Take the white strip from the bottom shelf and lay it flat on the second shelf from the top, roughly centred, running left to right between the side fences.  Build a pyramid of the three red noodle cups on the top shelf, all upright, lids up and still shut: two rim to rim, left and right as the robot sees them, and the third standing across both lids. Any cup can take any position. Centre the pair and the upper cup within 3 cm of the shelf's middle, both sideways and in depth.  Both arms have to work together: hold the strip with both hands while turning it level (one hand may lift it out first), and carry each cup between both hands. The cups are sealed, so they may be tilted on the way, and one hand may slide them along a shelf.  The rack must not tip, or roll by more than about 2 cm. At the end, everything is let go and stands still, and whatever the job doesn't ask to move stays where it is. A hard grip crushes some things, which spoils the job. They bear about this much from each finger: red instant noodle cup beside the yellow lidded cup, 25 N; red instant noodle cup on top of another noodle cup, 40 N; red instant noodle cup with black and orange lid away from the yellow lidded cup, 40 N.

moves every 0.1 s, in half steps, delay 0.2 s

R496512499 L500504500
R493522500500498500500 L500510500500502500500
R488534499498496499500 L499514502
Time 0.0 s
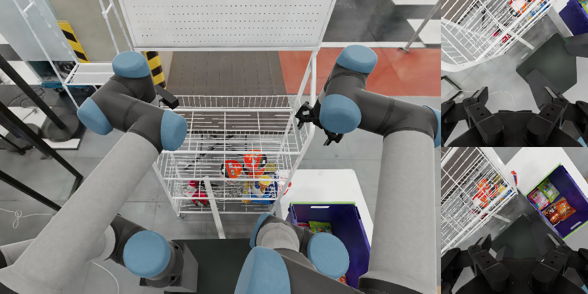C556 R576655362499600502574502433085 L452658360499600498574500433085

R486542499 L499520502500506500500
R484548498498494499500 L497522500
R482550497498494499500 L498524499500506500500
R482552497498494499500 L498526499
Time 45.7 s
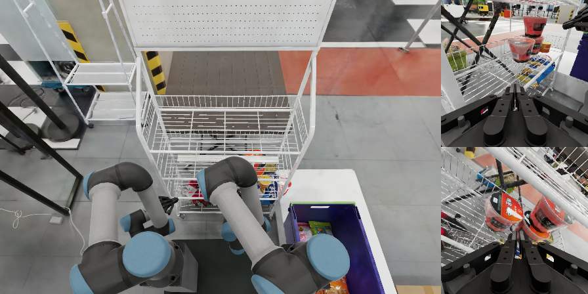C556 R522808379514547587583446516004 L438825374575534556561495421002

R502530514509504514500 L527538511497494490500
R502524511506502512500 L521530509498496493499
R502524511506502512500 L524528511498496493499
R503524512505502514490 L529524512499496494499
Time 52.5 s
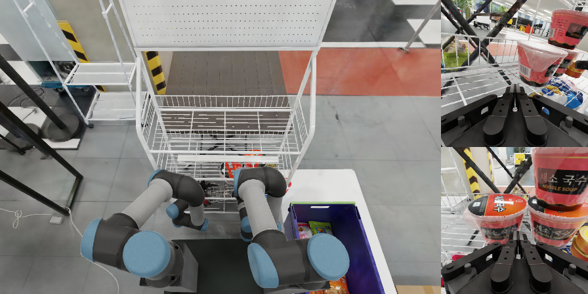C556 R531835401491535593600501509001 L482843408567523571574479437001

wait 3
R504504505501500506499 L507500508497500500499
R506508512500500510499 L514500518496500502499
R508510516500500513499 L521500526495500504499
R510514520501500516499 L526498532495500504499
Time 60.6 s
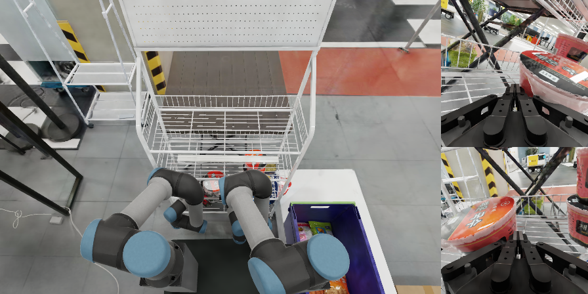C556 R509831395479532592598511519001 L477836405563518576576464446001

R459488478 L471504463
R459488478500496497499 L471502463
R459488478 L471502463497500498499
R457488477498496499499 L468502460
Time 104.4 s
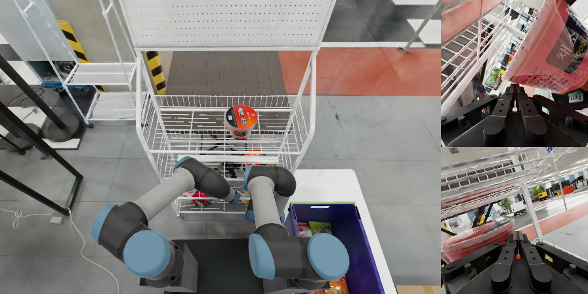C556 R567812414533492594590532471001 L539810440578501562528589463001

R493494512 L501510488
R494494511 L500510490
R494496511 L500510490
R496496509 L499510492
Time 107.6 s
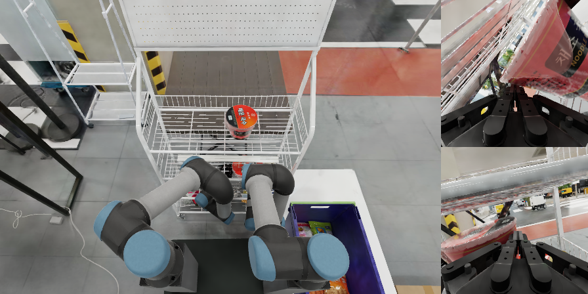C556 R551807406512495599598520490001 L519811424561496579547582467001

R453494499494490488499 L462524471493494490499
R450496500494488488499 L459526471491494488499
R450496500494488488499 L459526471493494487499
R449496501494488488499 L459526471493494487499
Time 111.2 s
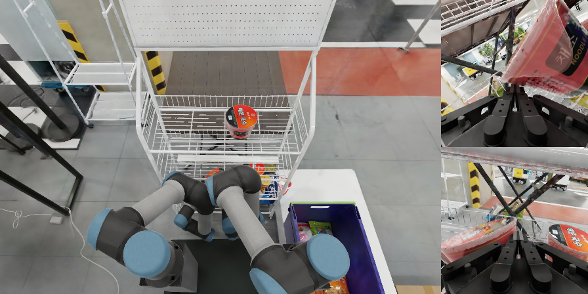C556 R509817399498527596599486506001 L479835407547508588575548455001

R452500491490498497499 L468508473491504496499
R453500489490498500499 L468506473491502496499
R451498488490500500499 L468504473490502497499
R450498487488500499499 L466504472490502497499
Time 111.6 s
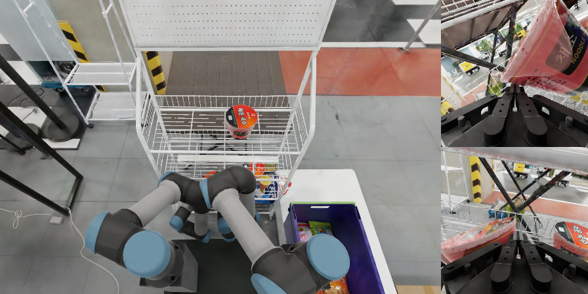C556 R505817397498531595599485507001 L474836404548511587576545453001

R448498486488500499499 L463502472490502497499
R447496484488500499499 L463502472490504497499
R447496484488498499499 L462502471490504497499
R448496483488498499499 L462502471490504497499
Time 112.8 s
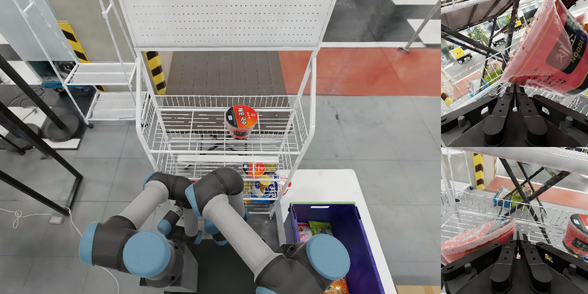C556 R490818391501544590598484507001 L460838395549522584576536446001

R455494483490500500499 L469498474491502498499
R455494483490500500499 L469498474491502498499
R453494482489498502499 L469498471491502498499
R452494481489498502499 L467496470488502499499
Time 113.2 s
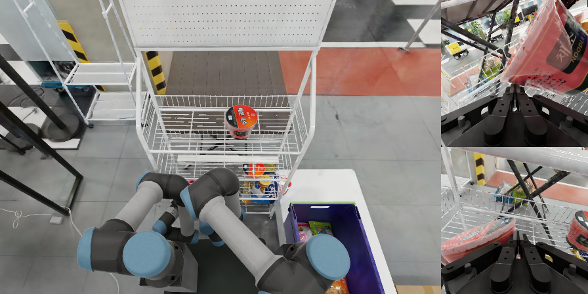C556 R485818389501548588598483507001 L455838392550525583576533444001

R450494480487498500499 L464496468488504499499
R450494480487500500499 L464496468488504499499
R450492480487500500499 L464496468488504499499
R450492477487500500499 L465496466488504499499
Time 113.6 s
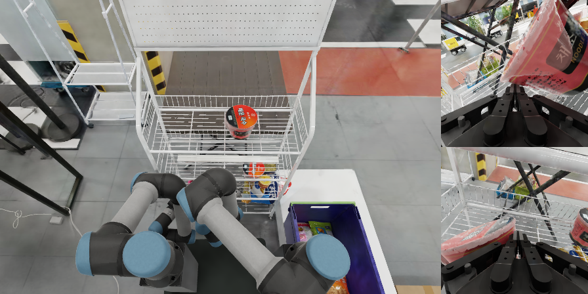C556 R481817386501552585598484508001 L451838389550529582576530443001

R456492482490500500499 L470496470490502497499
R457492480490500500499 L470494470490502497499
R457490480490500500499 L470490470488502499499
R456488479489500502499 L469488469488502499499
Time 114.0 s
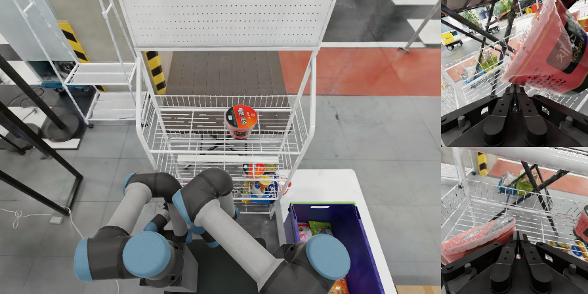C556 R477817384502556583598484508001 L447838386551532580576528441001

R454486478489500502499 L467488467488502499499
R453486476489500502499 L467486465488504499499
R453486476489500502499 L467486465488504499499
R453486476487500500499 L467486465488504499499
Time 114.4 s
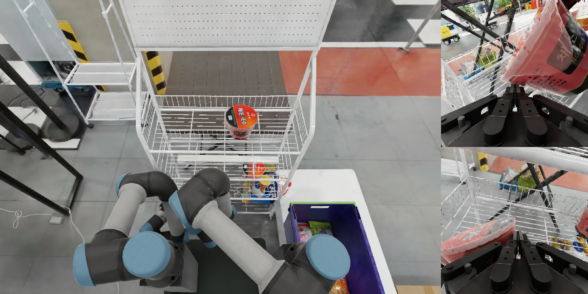C556 R472816381503560580598484509001 L442837382551536578576524439001

R459486481489500502499 L473488469490502500499
R444462465482502504499 L456462452483504502499
R428438450475502506499 L440434434476506505499
R428402443472504511499 L436394426474508508499
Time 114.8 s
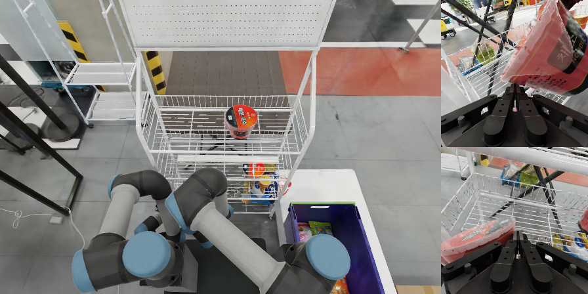C556 R468815379503564577598484509001 L438836378552540576575521438001

R435374437472506514499 L438360420472508511499
R452392451477504513499 L457380437478506509499
R467378455482504514499 L470364444483506509499
R476368456483506515499 L478352450486508512499
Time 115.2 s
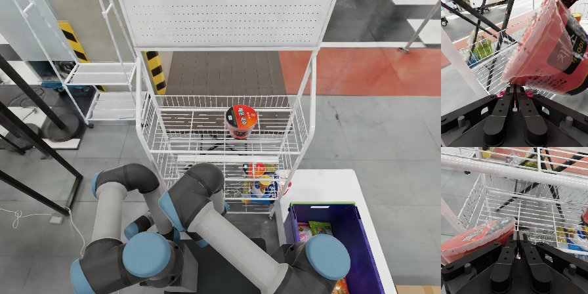C556 R461806373503571570599488508001 L431826372551549570573518434001

R483350459487506517499 L486332456487508513499
R487376467492506514499 L491364466492508511499
R491368468493506515499 L494352468493508512499
R495358471496506515499 L499344474496508512499
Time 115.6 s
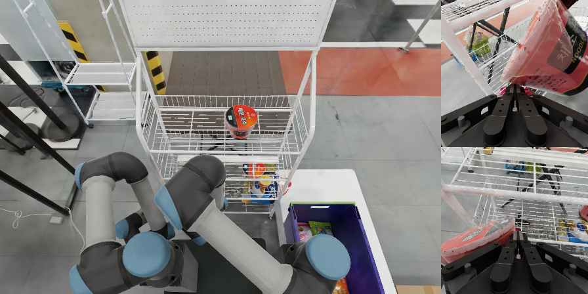C556 R459789368500576565600495506001 L427807365550557565570517431001

R497342470498508516499 L501326478499510512499
R497372478500506513499 L502360484500508510499
R501362478503508512499 L507352490503510510499
R506354479506508515499 L512344494507512510499
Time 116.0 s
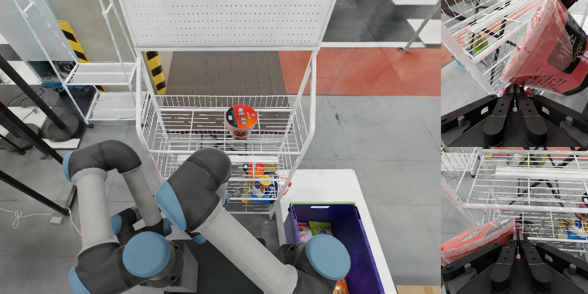C556 R459775366498577564600500503001 L426791363549560563567519429001

R513338480511510516499 L517326498512514511499
R509368484509508512499 L517360498508512509499
R515360484512510511499 L520352500511512508499
R519356485515510514499 L524344501514510511499
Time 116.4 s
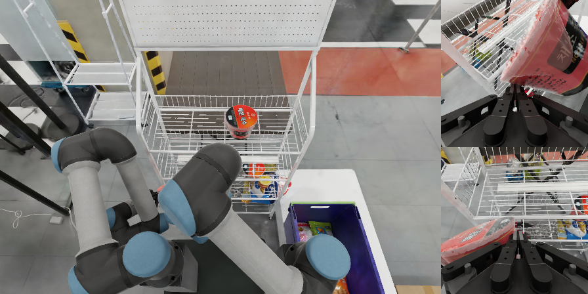C556 R460756363497575566600506499001 L427771363549561562563525426001

R525340484519510515499 L530328503517512511499
R520370487516508512499 L527360501516510509499
R525364487519506512499 L533352503518510509499
R530358487522506511499 L536346505523508510499
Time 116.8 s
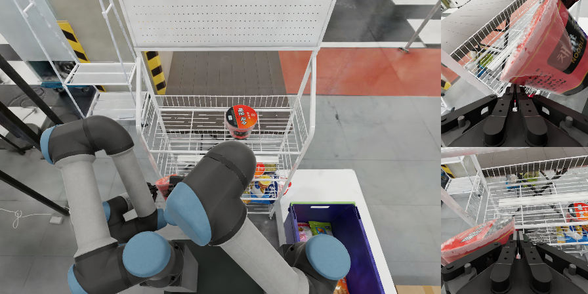C556 R463742362496571570599510495001 L429755364549560564559531425001

R536346492527506513499 L544330511527508511499
R529374495524504511499 L538364509524506508499
R534368498526504512499 L542356514527508508499
R540368510532504511499 L549354528531508509499
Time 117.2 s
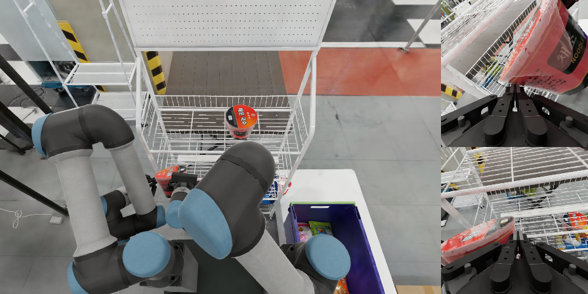C556 R467725361496565576599514493001 L432737365548556567555541427001

R549358525537506511499 L557342544537508508499
R558358547543506510499 L569340568541508509499
R546390542534506508499 L558376557534508505499
R552396557537506508499 L562380570536508505499
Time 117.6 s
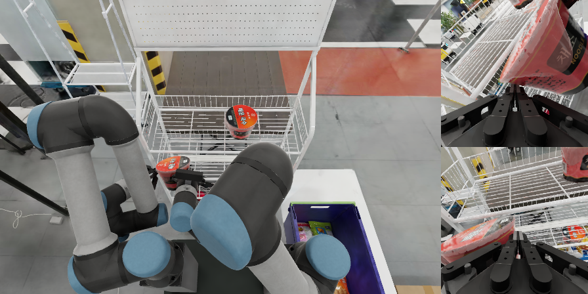C556 R472710363495554584598519493001 L437720369548550573551552431001

R537426544527504508499 L547416551526506502499
R524448531519502505499 L535442537519506502499
R514470518512500504499 L524464521512504501499
R504484508 L516480509506504499499
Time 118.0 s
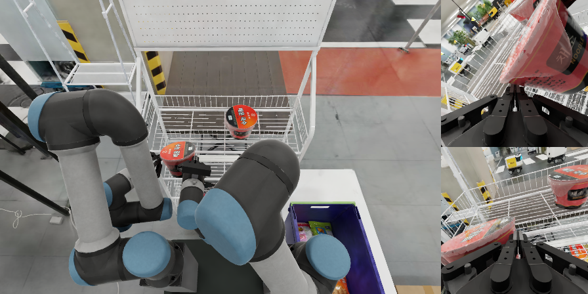C556 R479697369496540591597524494001 L444705378548540578548563439001

R500494503 L510490503
L507494500
L507496498
L507498498
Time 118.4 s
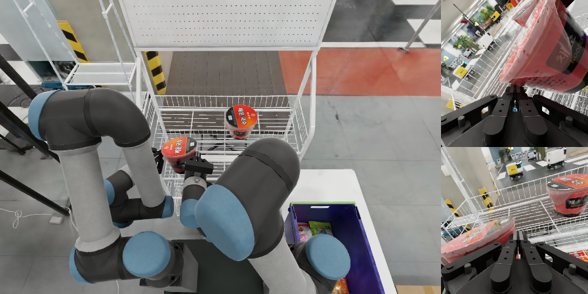C556 R480695370496538592597525494001 L445703379548538579547565440001

R496502499 L507498498
R496502499 L507498498
R501496506502500501499 L511492506503502500499
R506492515504500501499 L516486515507502500499
R511488521507500500499 L522480524510504500499
R510488520507500500499 L520480523510504500499
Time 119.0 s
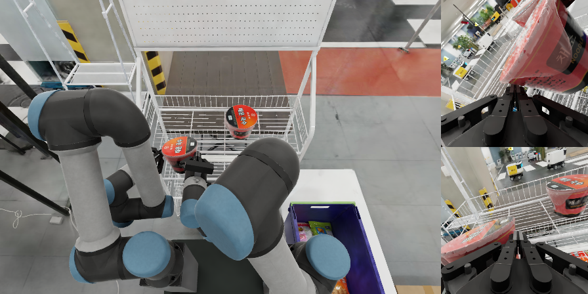C556 R480694371496537593597525494001 L446703380549538579547565440001

R512486524509500502499 L522480527510504500499
R512486527510500503499 L523478530512504501499
R513484530512500501499 L523476533512504501499
R511486526510500503499 L519480527510502500499
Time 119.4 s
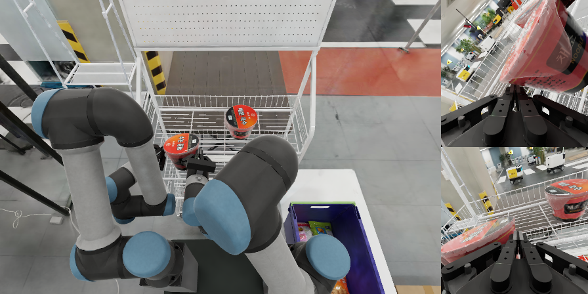C556 R482693373497534594597525494001 L448701383549535580546567442001

R512488527510500503499 L521482529512502501499
R513492530510500503499 L521484531512502501499
R513494533512502501499 L523486535512504501499
R511496528509500502499 L521490531510504500499
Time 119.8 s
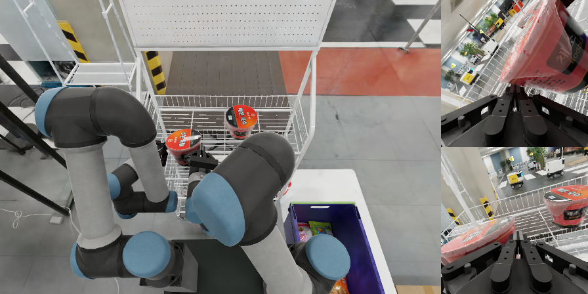C556 R484692376497530595596526495001 L449698386549532581545570445001

R513496530509502502499 L523492533510504500499
R513498533510500503499 L525492534510504500499
R515498534512500501499 L525494537512504501499
R511498528510500503499 L523496530509504502499
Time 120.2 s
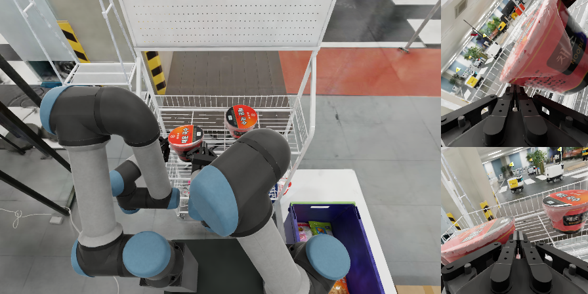C556 R486691380498526597596527495001 L452697391550528582544573448001

R511500531510500503499 L521498531509504502499
R513502533510500503499 L523500533509504502499
R513504535512500501499 L525500537510504500499
R511504531509500502499 L521502531509502502499
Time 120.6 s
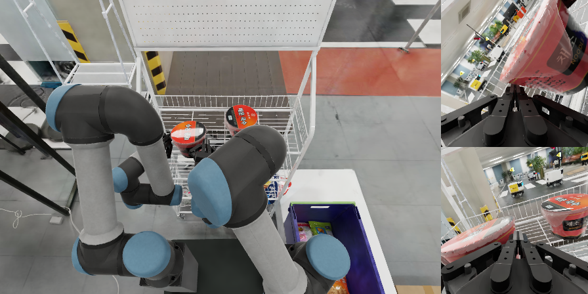C556 R488691384498521598596528496001 L454696395550525583543576451001

R513506533509500502499 L523502533510502500499
R512506534509500502499 L525504534510502500499
R515508537512500501499 L525506537512504501499
R511506531509500502499 L523506530509504502499
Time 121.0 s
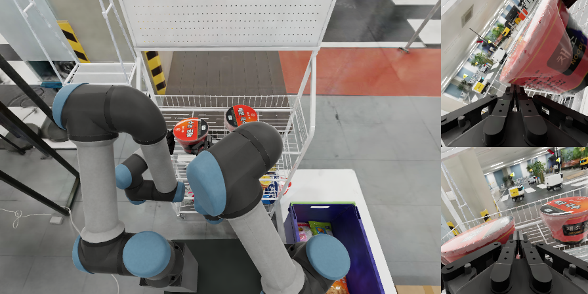C556 R490691387499518598596528496001 L456696399551522583543577454001

R511508531509500502499 L523506533509504502499
R512508534510500503499 L523508533509504502499
R513510535512500501499 L525508537509504502499
R511508531509500502499 L523508530509502502499
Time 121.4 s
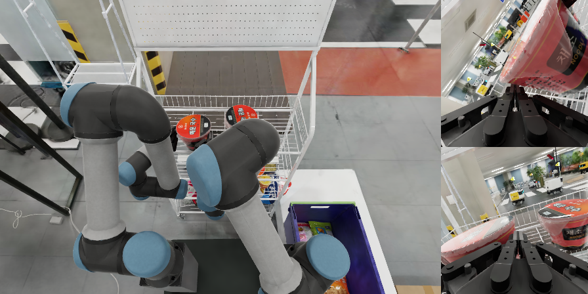C556 R492692391499514599596529497001 L458696403551519584542580457001

R513510533509500502499 L524510531509502502499
R512512534509500502499 L523510533509502502499
R515514537512500501499 L526512535510504500499
R511512531509500502499 L523510530509504502499
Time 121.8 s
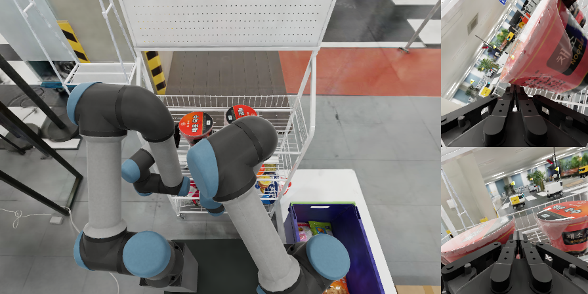C556 R495693395500510600595530497001 L460696408551516584541582460001

R513512533512500501499 L524512531509504502499
R512514534512500501499 L523512533509504502499
R513514535512500501499 L526514535512502501499
R511512531509500502499 L523512530509502502499
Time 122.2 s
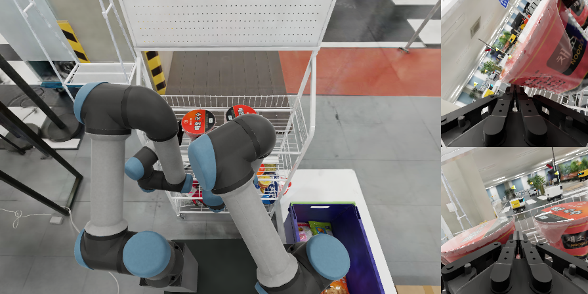C556 R497695399501506600595530498001 L463697412552513585541583463001

R511514531509500502499 L523514530509502502499
R511514531509498502499 L522514527509502502499
R510514530509498502499 L522514527509502502499
R510514530509498502499 L521516526507504500499
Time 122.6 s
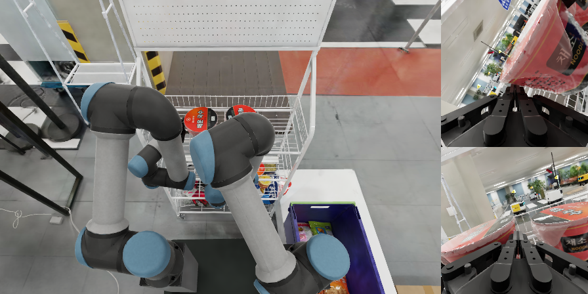C556 R499697404501501600595531498001 L465698417552509585540585466001

R507512523507498500499 L519514522507504500499
R506512522507500500499 L518514519504504501499
R505512519 L517514518504502501499
R505512519 L516514515504502501499
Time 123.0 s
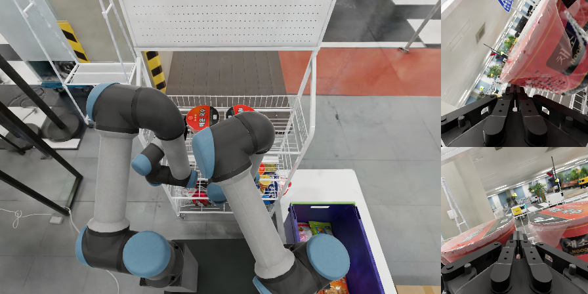C556 R501698407501498600595532500001 L467699420552506585540587469001

R504510518504498501499 L516514515
R504510518 L515512514504502501499
R502510517504498501499 L513512513
R502508517 L514512511504502501499
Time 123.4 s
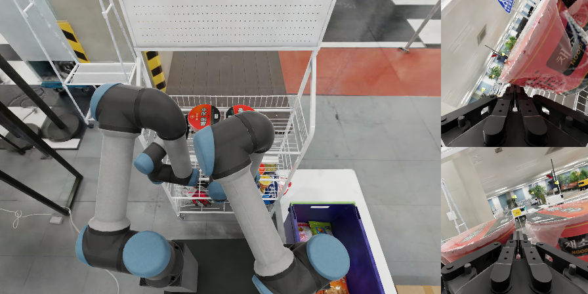C556 R502700409502496600595532500001 L468700422552505585539587471001

R502508514504498501499 L513512510
R500506510 L511510506
R498506509 L509512504
R498506506 L509512502
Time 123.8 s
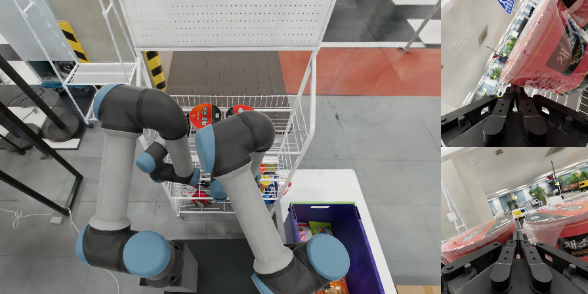C556 R503701411502494600595532500001 L469701424553503585539588472001

R498506506 L509512502
R498506506503498500499 L509512502502502501499
R496506505 L507512500
R496506505 L507512500
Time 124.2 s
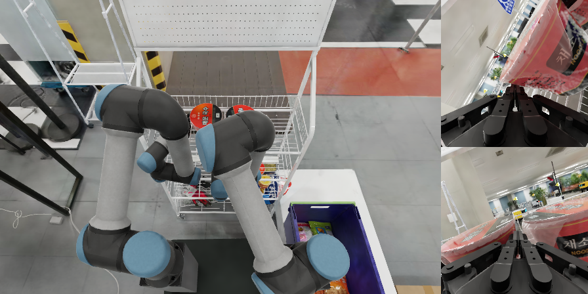C556 R503702411501494600595532501001 L469701425553503585539588473001

R496508505 L507514500
R496508505 L507514500
R496508505 L507514500
R496506505 L507512500
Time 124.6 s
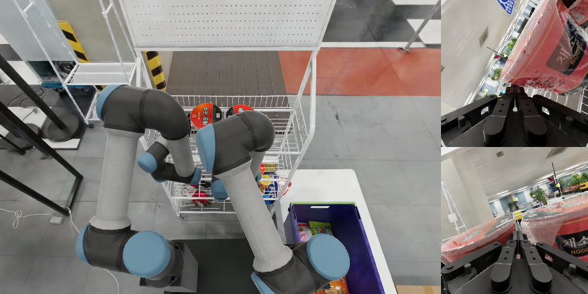C556 R504702412501493600595532501001 L469702425553503585539588473001

R496506505502500501499 L507512500501502498499
R496506505 L507512500
R498506506 L507512500
R496506505 L508512499
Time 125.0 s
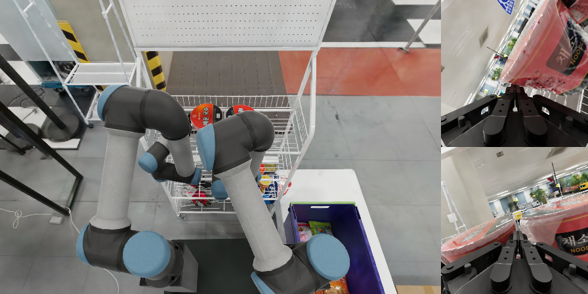C556 R504703412501493600595532501001 L470703426553502585539588474001

R498504503 L508510499
R496502502 L507510498
R496502502 L507508498
R496500502 L507508498
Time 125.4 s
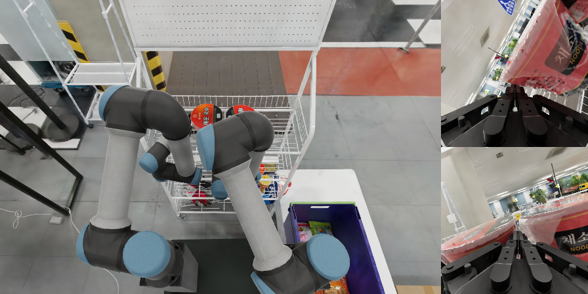C556 R504704413502492600595532501001 L470703426553501585539588474001

R496500502 L505508496
R494500501 L506508495
R494500501 L506508495
R494500501 L506508495
R505500496 L502506497
R516498492 L498504499
R519498492 L498504499
R512500481 L501504498
R503500472 L501504498
R499500472 L502504497
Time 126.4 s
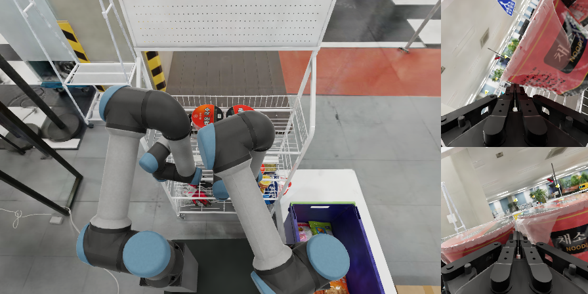C556 R506704412501492600595532501001 L470704426553501585539588474001

R495500464 L508504496
R495502461 L512504494
R494502455 L516504492
R496504459 L514504491
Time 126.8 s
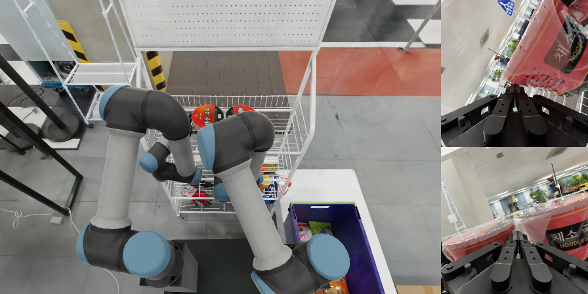C556 R506704408501492600595533501001 L471704426553501585539588474001

R496504456 L517504491
R496504456 L517504491
R495504461 L514504491
R496504472 L504504495
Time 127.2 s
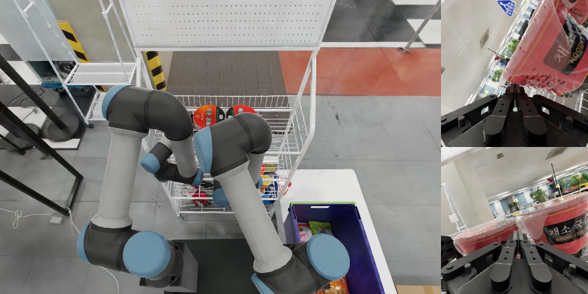C556 R505704403501492600594533501001 L473704425553501585539588474001

R496502482 L493504500
R498502489 L486504492
R499502494 L484504485
R498502496 L483504479
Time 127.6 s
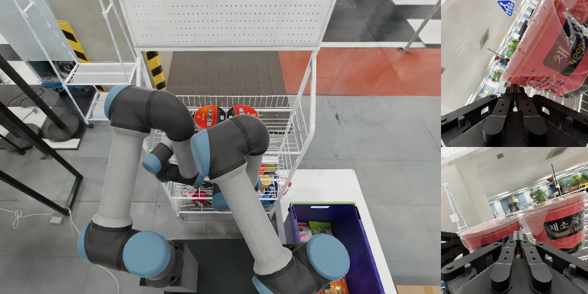C556 R505705400501492600594533501001 L473704425553501585539588474001

L484504475
L485504473
L487504475
L487504475
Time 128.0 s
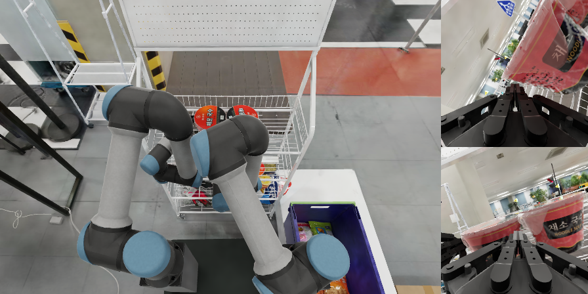C556 R505705400501492600595533501001 L472703423553501585539588474001

L488506476
L490506477
L490506480
L492506484
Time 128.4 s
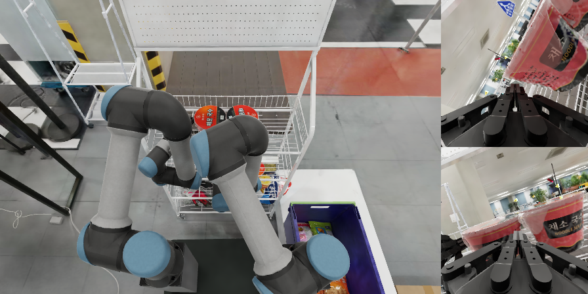C556 R505705400501492600595533501001 L470703421553501585539588474001

R501490488 L487498477
R500482477 L482490471
R501482478 L484490475
R501482483 L486490479
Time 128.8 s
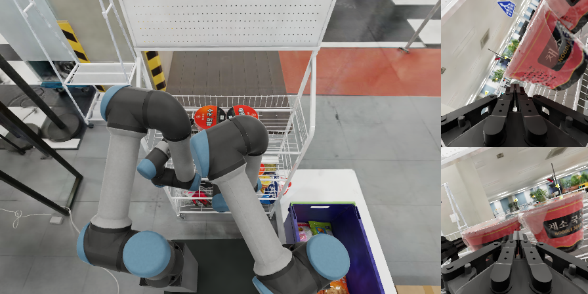C556 R505705399501492600595532501001 L469703418553501585539588474001

R501486488 L491494486
R499488494 L494498491
R500490497 L496498495
R500492500 L498500496
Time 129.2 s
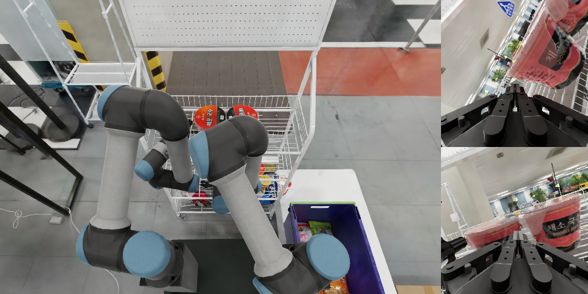C556 R505704397501493600595532501001 L468702416553502585539588474001

R500494500
hold
hold
hold
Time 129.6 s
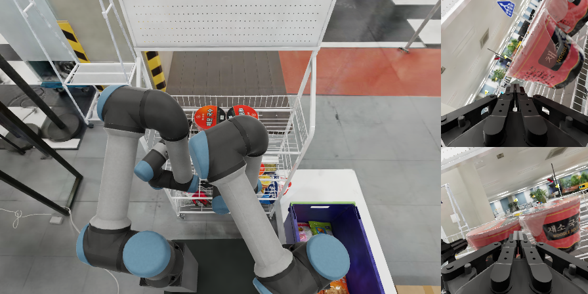C556 R505703397501492600595533501001 L468702416553502585539588474001

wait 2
R502506494500498497499 L494498491494500501499
R504510485499498494499 L487496480490500500499
R506516479499498492499 L482494471484502498499
R508520473497498490499 L480492464480502497499
R507522470496498489499 L478492460478502496499
